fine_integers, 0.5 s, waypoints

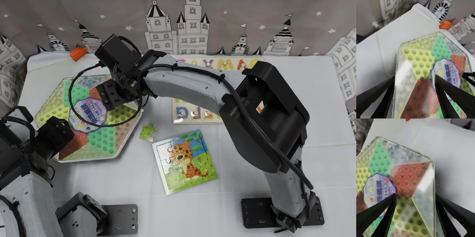R 319 184 57, 20 46 -86, 52 -80 -31, 76. L 214 341 68, 65 12 -76, 52 -79 32, 76. Camera 10 38 684, 35 -3 -94, -4 -100 1
31945,18423,5653,-26028,-6715,-4459,7564,21435,34082,6823,26678,9659,10441,7629

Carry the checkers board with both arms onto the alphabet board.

32205,13479,10899,-25028,-4381,-5929,7526,25820,27651,9983,26235,6521,10561,7472
